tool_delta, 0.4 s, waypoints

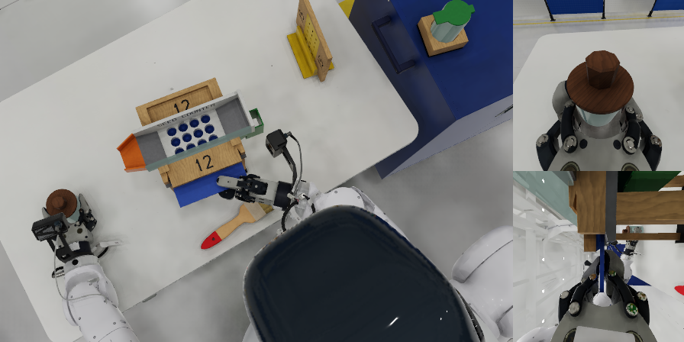R -69 1100 196, -97 -2 23, -2 100 0, 4. L -438 1278 180, -34 21 92, 94 0 35, 76. Camera 1314, 0 98 19, 100 0 0

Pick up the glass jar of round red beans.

R502500500500501500526 L522519480500500501459
